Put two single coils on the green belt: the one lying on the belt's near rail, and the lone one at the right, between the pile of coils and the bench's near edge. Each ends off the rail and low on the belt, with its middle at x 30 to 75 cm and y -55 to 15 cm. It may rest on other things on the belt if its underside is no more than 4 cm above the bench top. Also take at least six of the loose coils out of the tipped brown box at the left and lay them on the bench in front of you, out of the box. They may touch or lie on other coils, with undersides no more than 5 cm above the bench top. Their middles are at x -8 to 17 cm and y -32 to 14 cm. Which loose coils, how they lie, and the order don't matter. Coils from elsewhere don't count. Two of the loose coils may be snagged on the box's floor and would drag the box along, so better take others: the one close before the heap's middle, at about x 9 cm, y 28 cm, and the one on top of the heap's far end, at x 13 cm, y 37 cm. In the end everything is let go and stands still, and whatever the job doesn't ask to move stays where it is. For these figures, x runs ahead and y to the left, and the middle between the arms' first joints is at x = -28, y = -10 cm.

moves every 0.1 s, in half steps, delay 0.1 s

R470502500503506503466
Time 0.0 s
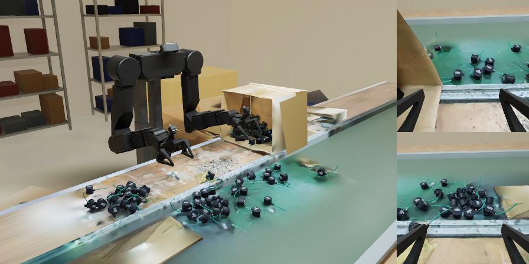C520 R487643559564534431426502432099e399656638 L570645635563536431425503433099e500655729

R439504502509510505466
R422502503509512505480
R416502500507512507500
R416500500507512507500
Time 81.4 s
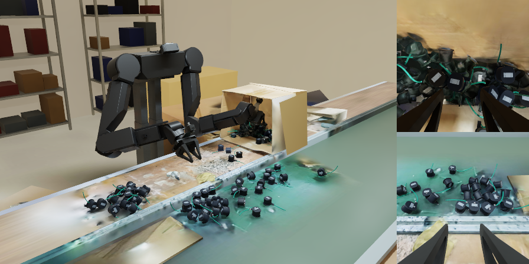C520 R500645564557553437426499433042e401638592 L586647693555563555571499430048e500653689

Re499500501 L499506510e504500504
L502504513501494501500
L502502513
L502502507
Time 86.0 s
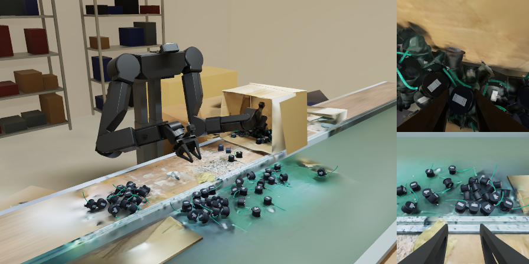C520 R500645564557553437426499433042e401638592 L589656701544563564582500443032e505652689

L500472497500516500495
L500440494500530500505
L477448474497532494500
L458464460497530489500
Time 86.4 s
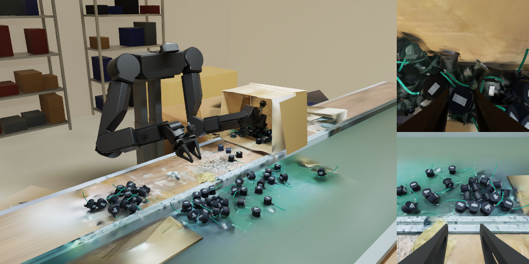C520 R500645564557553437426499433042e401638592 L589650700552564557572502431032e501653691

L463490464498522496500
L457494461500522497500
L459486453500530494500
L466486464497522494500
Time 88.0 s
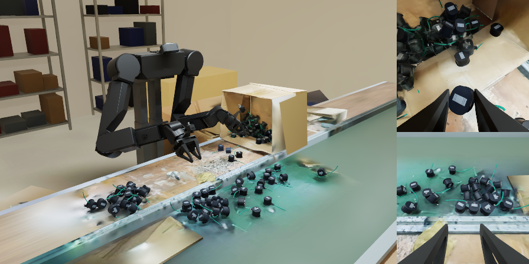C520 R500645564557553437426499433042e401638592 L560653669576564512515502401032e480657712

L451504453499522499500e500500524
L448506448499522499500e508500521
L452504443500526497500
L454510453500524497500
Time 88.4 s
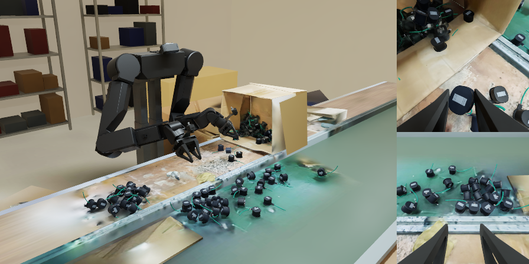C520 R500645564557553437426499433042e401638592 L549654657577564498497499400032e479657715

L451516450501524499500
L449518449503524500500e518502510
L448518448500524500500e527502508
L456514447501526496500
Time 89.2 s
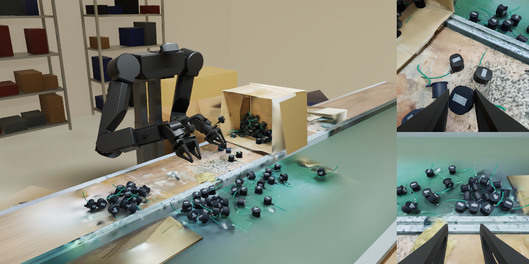C520 R500645564557553437426499433042e401638592 L533660642574564479474499404032e481657717

L500524492504504496500
L502514491
L498512487e530500497
L498510490e537500498
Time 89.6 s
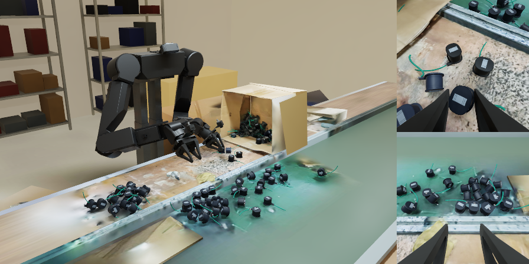C520 R500645564557553437426499433042e401638592 L531665641573565480473500404032e485657718

L505508488500506494500
L503510494
L501510493
L503504494
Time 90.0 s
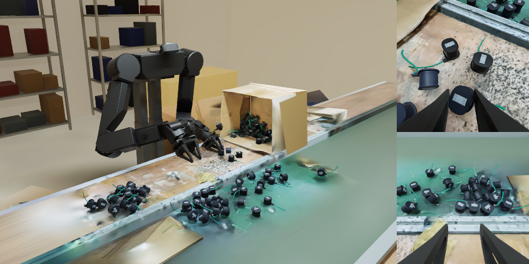C520 R500645564557553437426499433042e401638592 L531668640573564478472499404032e489657718

L504498496
L504496496e517500496
L504496496e517500496
L504496496
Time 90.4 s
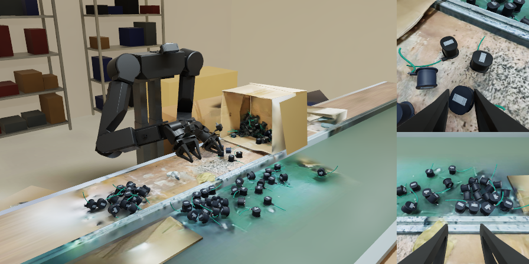C520 R500645564557553437426499433042e401638592 L531669640574564478472499404032e490657718

hold
hold
L499498499500500500518
L499498499500500500518
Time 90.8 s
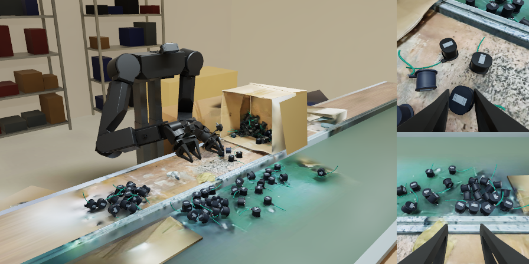C520 R500645564557553437426499433042e401638592 L531669640574564478471500404034e491657718

L500498500500498500512
hold
hold
hold
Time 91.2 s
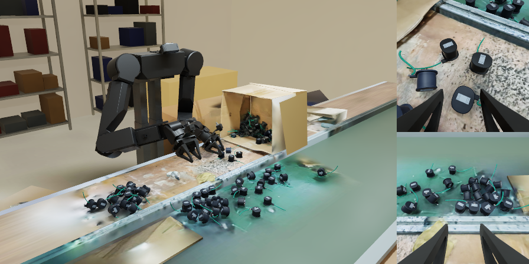C520 R500645564557553437426499433042e401638592 L531669640574564478472500404048e490657717

hold
L492466503
L483430504
L504444525493492505500
L530466551492486503500
L549486568499484501500
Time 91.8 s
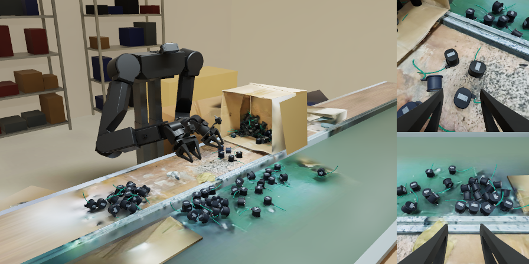C520 R500645564557553437426499433042e401638592 L532659642575564481474501403048e487657717

L535490551499490499500e488498532
L534486546499490499500e480498525
L536490559497486503500
L547482564496482502500
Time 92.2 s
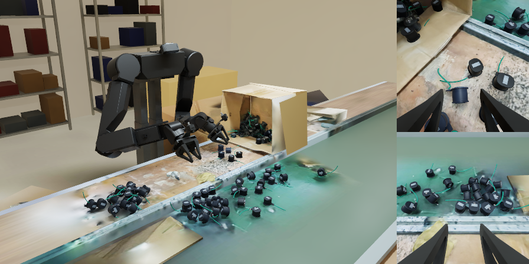C520 R500645564557553437426499433042e401638592 L539658651577563486480503402048e488657722

L531486544497490500500
L535486548497490497500e487498521
L540486555497488500500e484498521
L548484573497480500500
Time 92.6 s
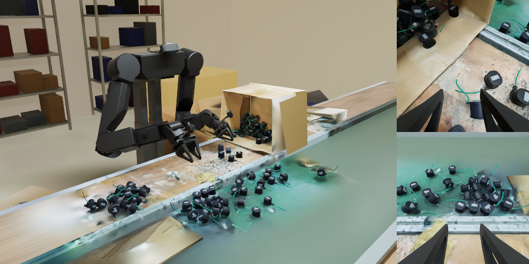C520 R500645564557553437426499433042e401638592 L547656659577563491487502401048e488657726

L528486544497488500500
L531486544499486499500
L541484556499478499500e486500498
L543482554498480496500e481500494
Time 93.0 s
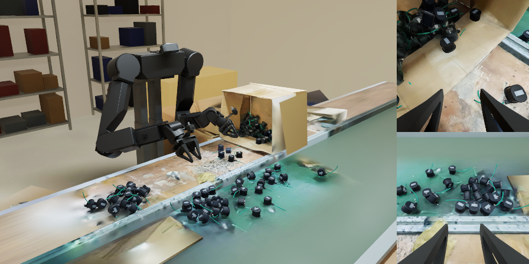C520 R500645564557553437426499433042e401638592 L553655668577564499497502400048e487656727

L537482549497472497500
L530486541494464500500
L539486546496460499500
L539494549499460501500
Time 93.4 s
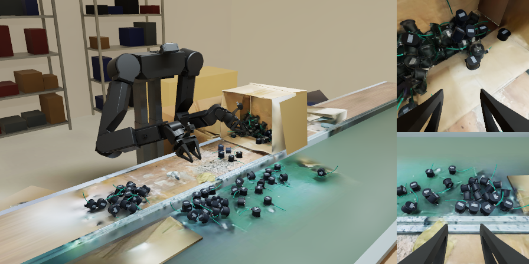C520 R500645564557553437426499433042e401638592 L562651678578561515518501402048e486657723

L537500552500460503500e488502435
L537500549499460501500e490500427
L532502548497460503500
L537500549499460501500
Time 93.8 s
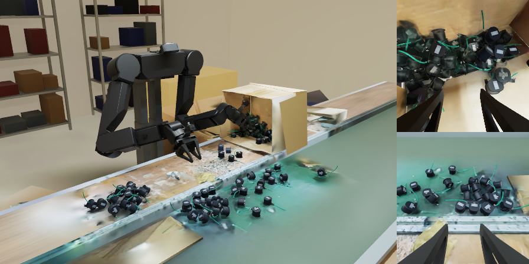C520 R500645564557553437426499433042e401638592 L570649689571561536545500411048e486657711

L535500545499464501500
L527504535499470504500e512492438
L519506530499476504500e504492442
L505508515497484503500
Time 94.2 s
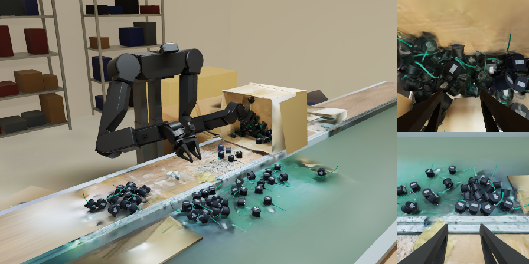C520 R500645564557553437426499433042e401638592 L577647697561561551565500424048e491656701

L507506517500488503500
L508504518500488503500
L511502518500486500500
L509500517500488500500e506494473
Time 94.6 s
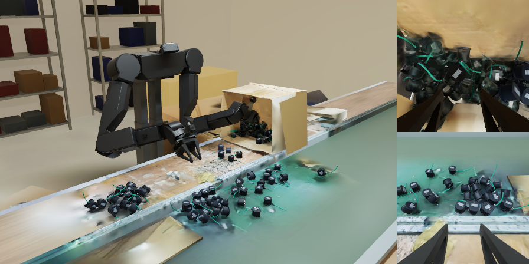C520 R500645564557553437426499433042e401638592 L579648700556561556571500429048e493655696

L508504515500490503500e501494472
L505504512497488503500
L505506510499490501500
L502506510499494501500
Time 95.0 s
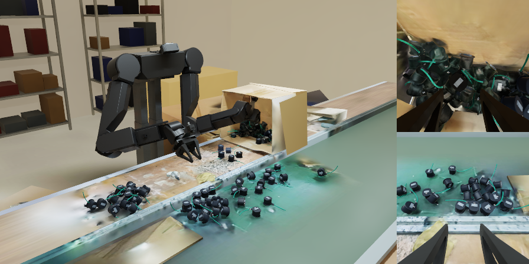C520 R500645564557553437426499433042e401638592 L581647702552561560576500435048e495654692

L499504507
L497504506
L497502506
L497502506
L499502507
L499502504
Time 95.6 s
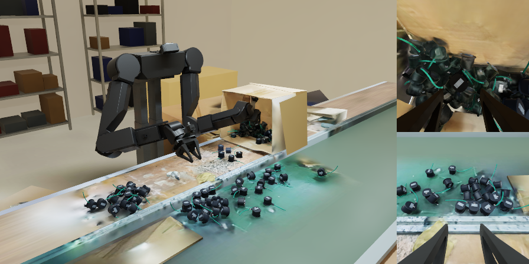C520 R500645564557553437426499433042e401638592 L581647703550562560577500436048e496654691

Le497498492
hold
hold
L500500494
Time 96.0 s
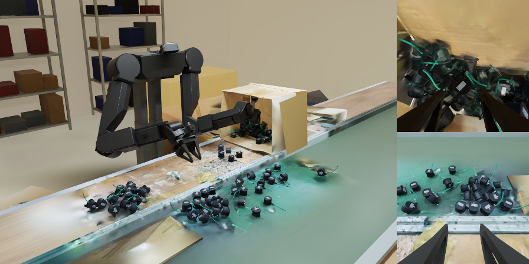C520 R500645564557553437426499433042e401638592 L581647704550561562578500437048e495654691

hold
hold
hold
hold
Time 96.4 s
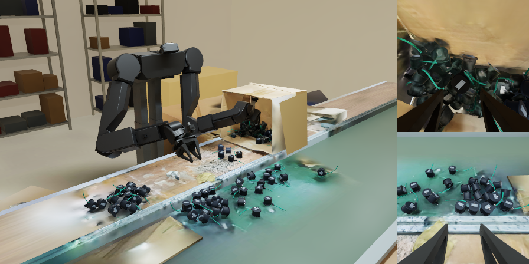C520 R500645564557553437426499433042e401638592 L581647704550561561577500437048e495654690

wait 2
L506514511500492500500
Re500500500 L506514511500492500500e512502511
L509522514500494503500
L512520519503492500500
L515518525506490500500
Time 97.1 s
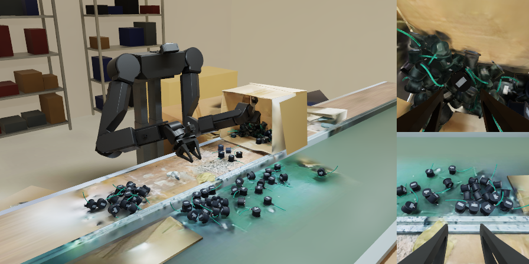C520 R500645564557553437426499433042e401638592 L581651704547563562580499440048e496654690

L514520521504492501500
L512516516501494501500
L512510516503494500500e510498498
L511510518503494500500e511498497
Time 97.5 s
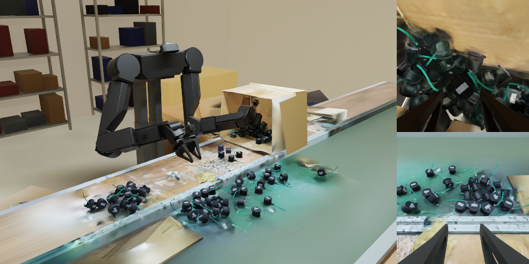C520 R500645564557553437426499433042e401638592 L583654707544562565583500444048e498654691

L508512512500494503500
L508514512501494501500
L506508511
L508502510
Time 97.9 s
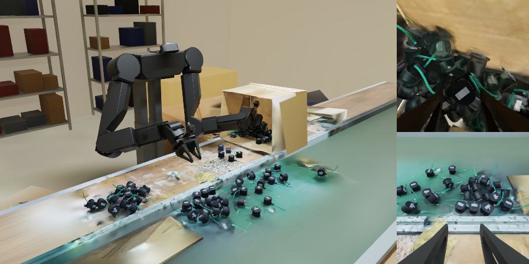C520 R500645564557553437426499433042e401638592 L584657708541563566585500447048e499653690

L506498508
L506498508
L505498510
L505498510
L503498508
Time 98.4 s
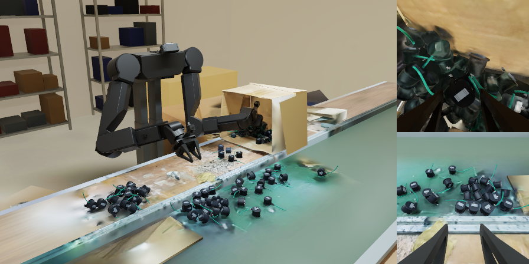C520 R500645564557553437426499433042e401638592 L584656709541562567585500448048e500653691

L502500504
hold
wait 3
L500500500500500500495
L500500500500500500495
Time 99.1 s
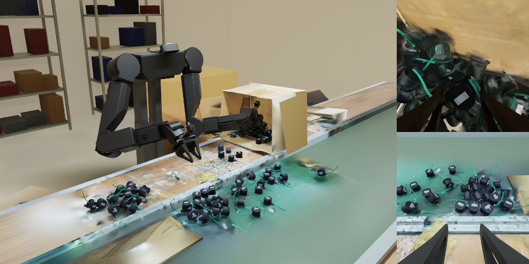C520 R500645564557553437426499433042e401638592 L584656709541562567585500448047e500653691

L500500500500500500490
L500500500500500500490
L500500500500500500490
L500500500500500500490
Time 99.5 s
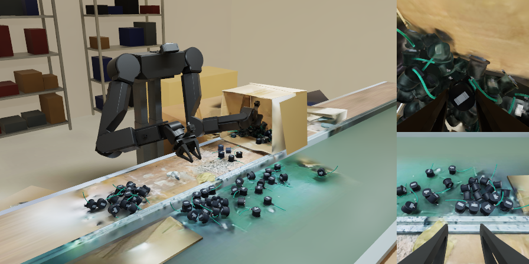C520 R500645564557553437426499433042e401638592 L585656709541562567585500448034e500653691

L499500501500500500490
L499500501500500500495
L499500501500500500495
L498472496500516500495
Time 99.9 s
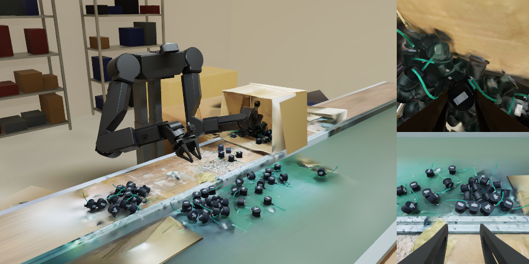C520 R500645564557553437426499433042e401638592 L585656709541562567585500448033e500654691

L498444490500530500505
L468452476500532494500
L450472457498530493500
L448496453497526497500
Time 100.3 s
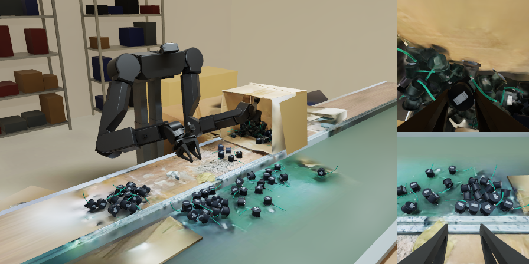C520 R500645564557553437426499433042e401638592 L583650707551561560575502434033e496655695

L448500448496528499500
L448494448497532497500
L449494455497526497500
L448496453497526500500e460504545
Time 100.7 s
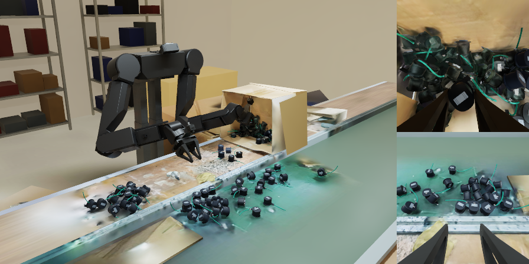C520 R500645564557553437426499433042e401638592 L574651699562561549561502421033e484656700

L446494446497532497500e468504557
L455492454500530497500
L454494464499526499500
Re500500500 L473490470497516497500e499502537
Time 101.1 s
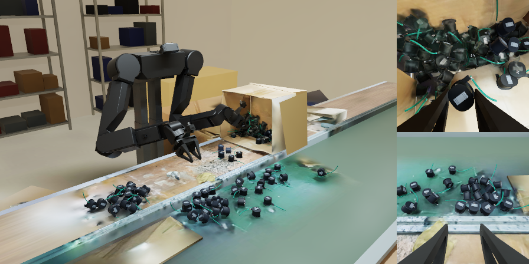C520 R500645564557553437426499433042e401638592 L564652690569563536545502411033e476656709

L460494461497522497500e497500545
Re500500500 L482492478503518494500e509502543
L473498479499514501500
L467496465499522499500
